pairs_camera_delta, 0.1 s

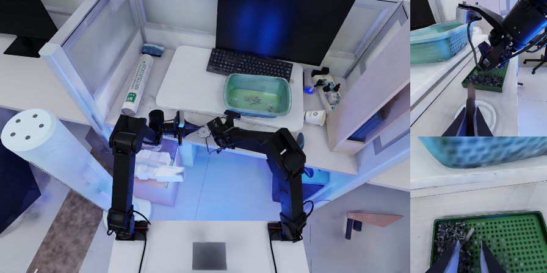R 113 -28 1058, 24 -24 94, 94 31 -16, 23. L -41 -39 1040, 99 -5 14, 10 90 -42, 11. Camera 873, 2 -51 -86

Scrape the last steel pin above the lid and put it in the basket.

R: position x=-3 y=+0 z=+4 rotation rx=+0.6 ry=+0.3 rz=+0.0 grip=-1 | L: position x=-3 y=+0 z=+7 rotation rx=-1.5 ry=-2.0 rz=-1.1 grip=-11
